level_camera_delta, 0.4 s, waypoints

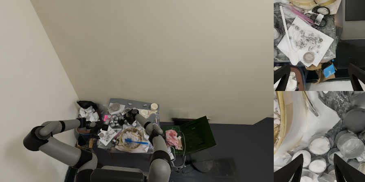R -32 1127 590, 0 100 -1, -64 0 77, 47. L -257 1022 436, 30 95 -3, -12 1 -99, 89. Camera 1177, 2 76 65, 100 -3 0

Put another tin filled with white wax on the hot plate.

R497509500500498501501 L500500500500500500501
